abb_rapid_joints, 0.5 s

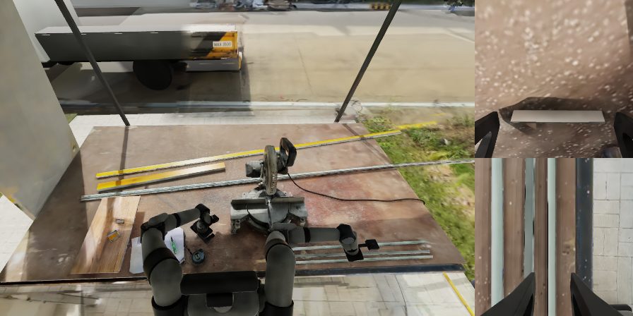R joints -35 -6 97 -96 -45 68 -10, 194 -619 111, -1 -48 -88, -100 2 0, 26. L joints -56 25 -84 -75 75 66 9, 363 146 16, -12 13 -98, -72 -70 0, 88. Camera -119 -39 1187, 68 -3 -73, -6 -100 -1
T_ROB_R: MoveAbsJ [-35.3,-6.3,97.2,-96.3,-44.6,68.1,-10.3], vmax, fine, tool0;
T_ROB_R: g_MoveTo 25.6;
T_ROB_L: MoveAbsJ [-56.4,25.4,-84.1,-75.3,75.3,66.0,8.7], vmax, fine, tool0;
T_ROB_L: g_MoveTo 87.9;

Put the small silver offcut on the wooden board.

T_ROB_R: g_MoveTo 26.0;
T_ROB_L: MoveAbsJ [-56.5,25.4,-84.4,-75.4,74.7,65.8,7.9], vmax, fine, tool0;
T_ROB_L: g_MoveTo 74.3;
